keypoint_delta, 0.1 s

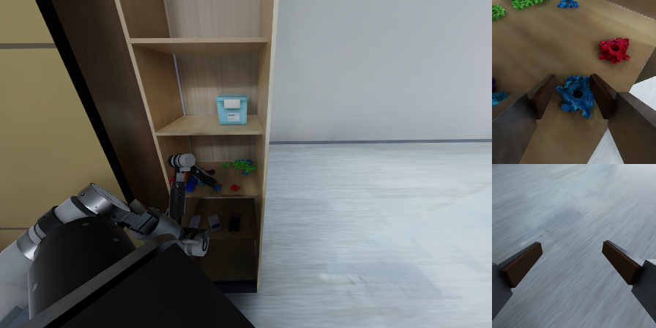R 779 794 118, 49 66 56, 75 0 -66, 74. L -167 552 784, 52 73 45, 65 0 -76, 39. Base. Head 40 29. Camera 584, 0 48 88, 100 1 0

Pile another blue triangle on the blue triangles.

R500500500 L500503500491500510509500490 B500500500
